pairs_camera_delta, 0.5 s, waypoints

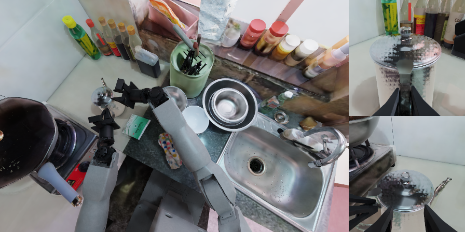R -268 -95 624, -96 -8 26, 15 -95 29, 37. L -325 -22 659, -23 -86 46, 97 -23 7, 14. Camera 741, -1 -29 -96

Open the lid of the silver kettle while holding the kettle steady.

R: position x=-3 y=-1 z=-6 rotation rx=+0.0 ry=-0.6 rz=+0.5 grip=+1 | L: position x=+0 y=+0 z=+0 rotation rx=+0.0 ry=+0.0 rz=-0.1 grip=-14
